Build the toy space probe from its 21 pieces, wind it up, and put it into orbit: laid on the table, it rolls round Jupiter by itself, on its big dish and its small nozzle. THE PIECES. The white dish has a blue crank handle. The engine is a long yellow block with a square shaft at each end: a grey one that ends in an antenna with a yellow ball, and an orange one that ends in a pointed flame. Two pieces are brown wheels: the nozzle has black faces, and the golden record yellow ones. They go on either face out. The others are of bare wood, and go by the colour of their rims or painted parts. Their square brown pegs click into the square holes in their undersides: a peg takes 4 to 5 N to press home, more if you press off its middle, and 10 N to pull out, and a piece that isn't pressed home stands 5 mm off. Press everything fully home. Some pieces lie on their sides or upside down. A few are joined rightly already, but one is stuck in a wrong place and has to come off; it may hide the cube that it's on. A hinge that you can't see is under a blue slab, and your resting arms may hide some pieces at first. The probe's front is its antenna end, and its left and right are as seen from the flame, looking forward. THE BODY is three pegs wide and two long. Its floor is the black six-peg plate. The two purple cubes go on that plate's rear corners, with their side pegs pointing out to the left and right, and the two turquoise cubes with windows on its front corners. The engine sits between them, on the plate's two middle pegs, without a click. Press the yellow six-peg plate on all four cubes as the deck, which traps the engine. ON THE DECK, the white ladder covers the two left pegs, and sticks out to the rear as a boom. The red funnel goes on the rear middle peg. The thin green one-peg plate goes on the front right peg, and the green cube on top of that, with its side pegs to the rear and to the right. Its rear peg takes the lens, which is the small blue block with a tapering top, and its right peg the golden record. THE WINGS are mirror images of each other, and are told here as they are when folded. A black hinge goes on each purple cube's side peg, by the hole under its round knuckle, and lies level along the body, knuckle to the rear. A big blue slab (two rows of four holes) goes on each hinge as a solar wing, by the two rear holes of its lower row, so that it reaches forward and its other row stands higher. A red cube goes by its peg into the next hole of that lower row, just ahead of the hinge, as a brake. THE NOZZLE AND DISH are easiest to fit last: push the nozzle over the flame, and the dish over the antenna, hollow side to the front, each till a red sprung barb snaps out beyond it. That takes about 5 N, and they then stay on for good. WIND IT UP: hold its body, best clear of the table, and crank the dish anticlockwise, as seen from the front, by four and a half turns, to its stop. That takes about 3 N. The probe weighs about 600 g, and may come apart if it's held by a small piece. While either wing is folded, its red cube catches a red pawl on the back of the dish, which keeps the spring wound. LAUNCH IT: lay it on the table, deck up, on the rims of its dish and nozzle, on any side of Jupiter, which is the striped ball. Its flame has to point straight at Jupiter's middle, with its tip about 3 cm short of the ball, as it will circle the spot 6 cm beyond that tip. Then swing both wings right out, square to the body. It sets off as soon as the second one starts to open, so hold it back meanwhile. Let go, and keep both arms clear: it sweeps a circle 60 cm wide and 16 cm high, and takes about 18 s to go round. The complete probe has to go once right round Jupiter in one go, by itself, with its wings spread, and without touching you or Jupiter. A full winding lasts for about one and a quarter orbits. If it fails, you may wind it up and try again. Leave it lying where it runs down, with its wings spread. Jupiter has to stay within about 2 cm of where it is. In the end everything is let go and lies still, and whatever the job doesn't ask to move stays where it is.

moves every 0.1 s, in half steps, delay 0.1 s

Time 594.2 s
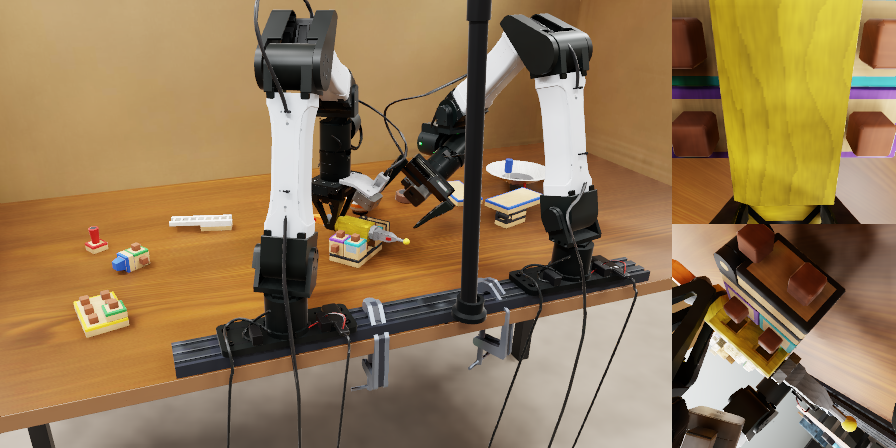C524 R530609518431554451571565471095 L500616515498600501448500415030

L504514495
L502516489
L502518489498500494490
L501520487497500495490
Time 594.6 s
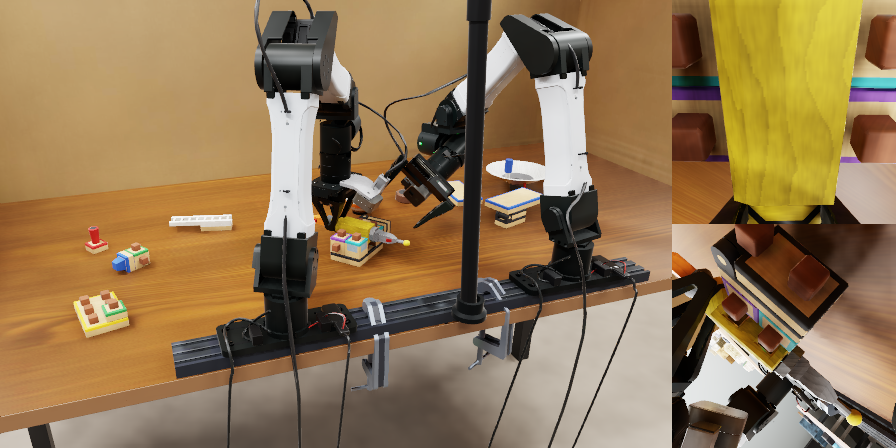C524 R530609518431554451571565471095 L500617516499600503448502415030

L500518486497500495490
L500518486495500496490
L497520485495500496490
L497520485493500497490
